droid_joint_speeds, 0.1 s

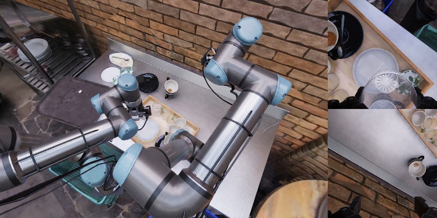R joints 45 -127 110 -95 -71 -41, 373 -318 423, 49 -2 -87, 0 100 -2, 88. L joints 31 -114 131 -107 -90 -59, 268 69 169, 0 1 -100, 1 100 1, 80. Camera -188 -47 1000, 51 -3 -86, -9 -100 -2

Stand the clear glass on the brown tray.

[0.00, 0.00, 0.00, 0.00, 0.00, 0.00, 0.05, 0.01, -0.01, -0.02, 0.02, 0.00, 0.01, 0.55]
